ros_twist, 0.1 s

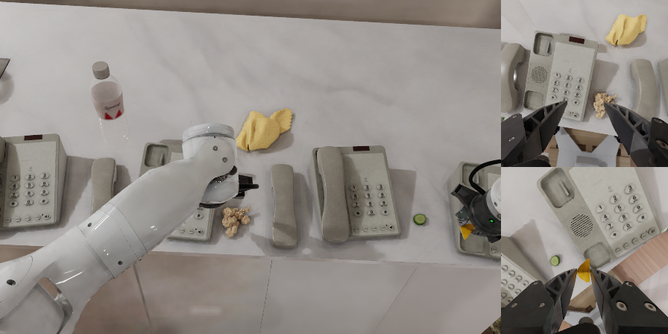R 519 -465 76, 28 -5 -96, -66 -73 -16, 20. L 567 43 105, 43 3 -90, 8 -100 0, 59. Camera 24 16 862, 63 -5 -77, -3 -100 5

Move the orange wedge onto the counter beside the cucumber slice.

right_twist: {linear: {x: 0.000, y: 0.000, z: 0.000}, angular: {x: 0.00, y: 0.00, z: 0.00}}
right_gripper: {position: 0.018}
left_twist: {linear: {x: 0.033, y: 0.136, z: 0.004}, angular: {x: 0.05, y: -0.16, z: 0.06}}
left_gripper: {position: 0.060}
